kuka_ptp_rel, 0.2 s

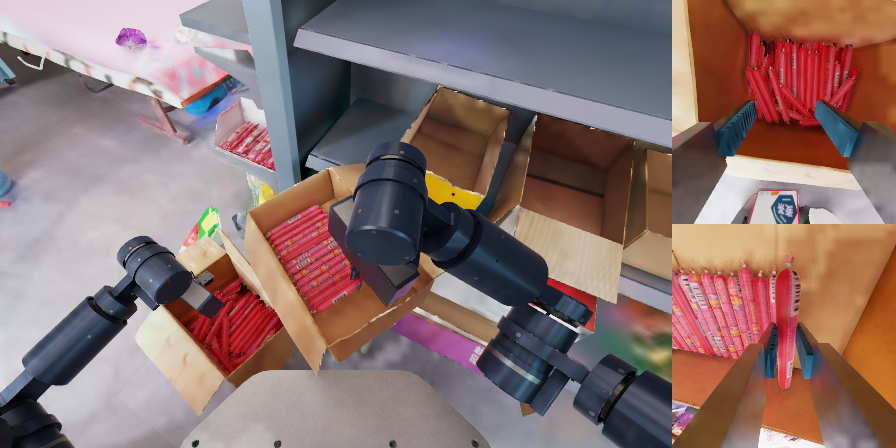R joints 150 -119 35 73 39 -117 -48, 426 -43 525, 8 7 -99, -82 -56 -10, 16. L joints -98 -86 128 -98 -5 94 -4, 480 323 300, 14 -3 -99, -56 -82 -6, 57. Torso joints 170. Base. Camera 154 -1 1063, 60 0 -80, 0 -100 0

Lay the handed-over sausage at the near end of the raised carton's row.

R: PTP_REL {A1 0.54, A2 -0.66, A3 0.05, A4 -5.50, A5 1.31, A6 1.17, A7 -1.05}
R: GRIP(0.0)
L: PTP_REL {A1 -0.30, A2 -5.14, A3 3.24, A4 10.39, A5 8.26, A6 0.63, A7 -9.38}
L: GRIP(25.7)
